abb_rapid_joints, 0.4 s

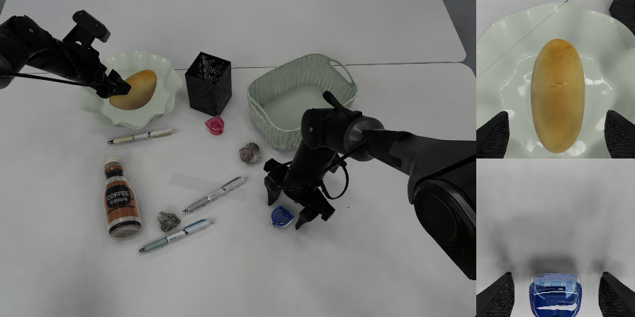R joints 24 123 -76 18 56 59, 310 -105 19, -20 18 -96, -71 -71 2, 59. L joints 1 131 -110 -29 50 58, 556 244 107, 41 -36 -84, -66 -75 0, 68. Camera 22 -14 695, 51 0 -86, 1 -100 0
T_ROB_R: MoveAbsJ [24.4,123.4,-76.4,17.7,55.8,58.6], vmax, fine, tool0;
T_ROB_R: g_MoveTo 58.6;
T_ROB_L: MoveAbsJ [1.0,130.8,-109.9,-29.3,49.6,58.1], vmax, fine, tool0;
T_ROB_L: g_MoveTo 67.8;

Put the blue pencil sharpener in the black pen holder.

T_ROB_R: MoveAbsJ [24.5,123.4,-76.4,17.7,55.7,58.6], vmax, fine, tool0;
T_ROB_R: g_MoveTo 27.6;
T_ROB_L: g_MoveTo 68.3;
